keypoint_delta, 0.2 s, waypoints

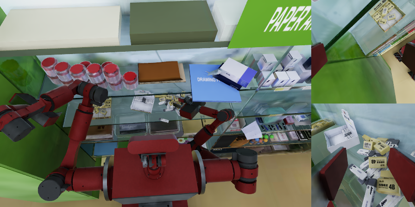R 136 956 610, -73 40 55, 64 16 75, 47. L -479 721 428, -5 83 56, 80 37 -47, 92. Camera 1051, 0 85 53, 100 0 0

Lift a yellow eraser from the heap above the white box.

R490506521503519487508519495 L500500500500500500500500500
